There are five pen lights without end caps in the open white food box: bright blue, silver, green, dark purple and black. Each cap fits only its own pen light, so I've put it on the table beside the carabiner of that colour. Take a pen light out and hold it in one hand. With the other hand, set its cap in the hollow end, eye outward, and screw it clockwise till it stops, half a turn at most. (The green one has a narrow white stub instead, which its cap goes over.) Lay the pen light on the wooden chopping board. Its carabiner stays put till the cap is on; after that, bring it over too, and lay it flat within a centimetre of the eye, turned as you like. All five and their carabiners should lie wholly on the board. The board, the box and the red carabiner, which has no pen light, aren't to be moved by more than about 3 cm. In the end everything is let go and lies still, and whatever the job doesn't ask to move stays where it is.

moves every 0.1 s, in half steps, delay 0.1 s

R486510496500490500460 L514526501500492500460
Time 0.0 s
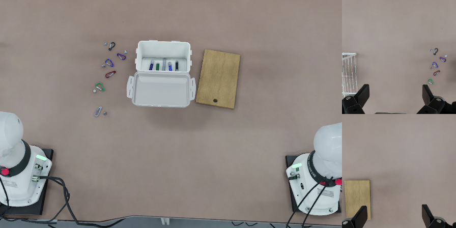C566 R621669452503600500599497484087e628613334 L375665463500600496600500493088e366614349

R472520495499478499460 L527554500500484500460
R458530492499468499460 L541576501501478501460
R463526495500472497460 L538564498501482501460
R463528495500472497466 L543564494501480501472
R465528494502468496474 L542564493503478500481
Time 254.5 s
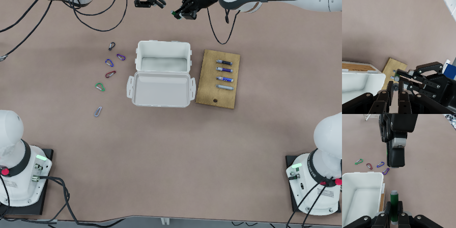C566 R503728459429570501502500600013e634649384 L493716460571570498567434533013e373631377

L496498498
L495500497
L496500496
L496500496
L496500496
L496500496
L496500496
L496500496
L496500496
L496500496482480500490
L496500496463462501490
L495502497447446504490
L496504496439438506490
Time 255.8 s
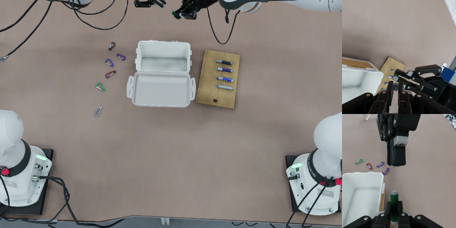C566 R503728459429570501502500600013e634649384 L493715460572569498561438550013e374631376

L509512492446446505490
L520518490459458505490
L526524490469470504490
L522520494480480502490
L520520501483482502490
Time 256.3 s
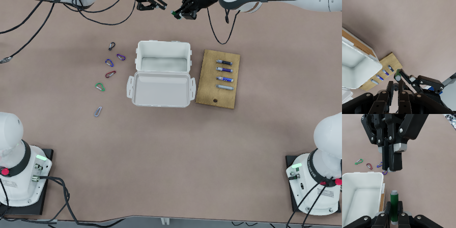C566 R503728459429570501502500600013e634649384 L495717458571571497547456577013e377630374

L519518507484480500490
L519520510483480499490
L523520511483478499490
L522518513486482499490
L525520513482476500490
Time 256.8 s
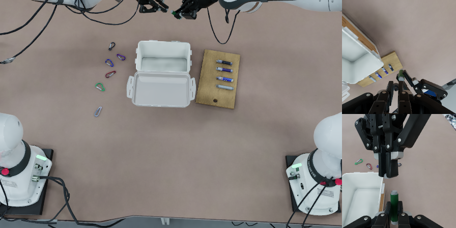C566 R503728459429570501502500600013e634649384 L496719457570571497540464584013e378630374

L526520514476470500490
L525518516480476499490
L523514514486482499490
L520512517492490497490
L517512517495492497490
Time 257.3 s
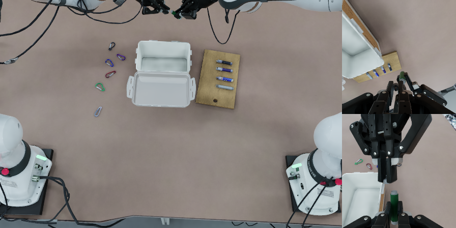C566 R503728459429570501502500600013e634649384 L497720457570572497532472590013e380630374

L517512517496494498490
L517512517496494498490
L518512514497494497490
L513510512
L508508506
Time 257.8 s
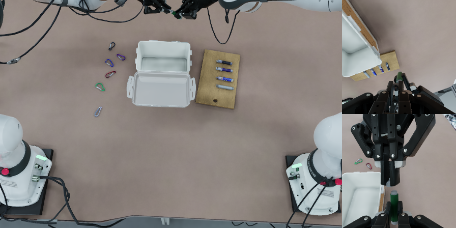C566 R504728459429571501502500600013e634649384 L499721458571571498529473592013e381632376

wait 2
L497496497
L496496496
L496496496
L496496496
L495498497
L495498497
L493498495
L495498497
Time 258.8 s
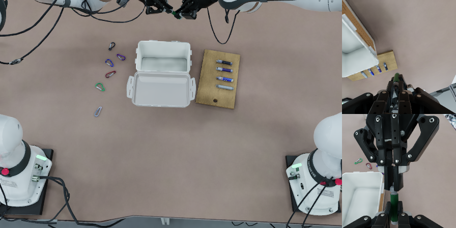C566 R504728459429571501502500600013e634649384 L500722459571570499529473592013e381633377

L495498497
L495500497
L493502495
L492502497
L493504495
L493504495
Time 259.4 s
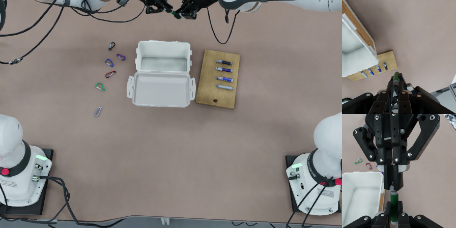C566 R504728459429571501502500600013e634649384 L499721459571570499529473592013e381633377

L496502496
L497500497
hold
hold
hold
